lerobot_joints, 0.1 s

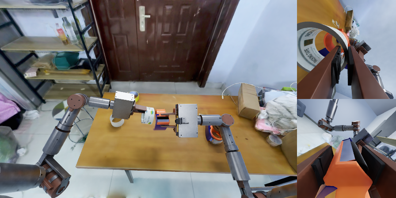R joints -89 91 100 -103 90 88 -116, 480 -69 233, 0 100 0, 76 0 64, 43. L joints -105 -94 110 -111 -57 72 -46, 551 23 220, 4 -96 -28, 1 -28 96, 9. Torso joints 515. Base. Head 0 46. Camera 149 0 714, 69 0 -72, 0 -100 0
{"right_j1.pos": -88.9, "right_j2.pos": 90.6, "right_j3.pos": 100.0, "right_j4.pos": -103.0, "right_j5.pos": 90.4, "right_j6.pos": 87.6, "right_j7.pos": -116.2, "right_grip.pos": 60, "left_j1.pos": -105.2, "left_j2.pos": -94.0, "left_j3.pos": 110.2, "left_j4.pos": -110.5, "left_j5.pos": -57.3, "left_j6.pos": 71.8, "left_j7.pos": -46.4, "left_grip.pos": 13, "t1.pos": 515.1, "forward.pos": 0.0, "left.pos": 0.0, "turn_left.pos": 0.0, "pan.pos": 0.0, "tilt.pos": 45.7}

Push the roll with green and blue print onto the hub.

{"right_j1.pos": -88.9, "right_j2.pos": 90.6, "right_j3.pos": 100.0, "right_j4.pos": -103.0, "right_j5.pos": 90.4, "right_j6.pos": 87.6, "right_j7.pos": -116.2, "right_grip.pos": 0, "left_j1.pos": -105.2, "left_j2.pos": -94.3, "left_j3.pos": 110.7, "left_j4.pos": -110.8, "left_j5.pos": -56.0, "left_j6.pos": 71.7, "left_j7.pos": -47.3, "left_grip.pos": 0, "t1.pos": 515.1, "forward.pos": 0.0, "left.pos": 0.0, "turn_left.pos": 0.0, "pan.pos": 0.0, "tilt.pos": 45.7}
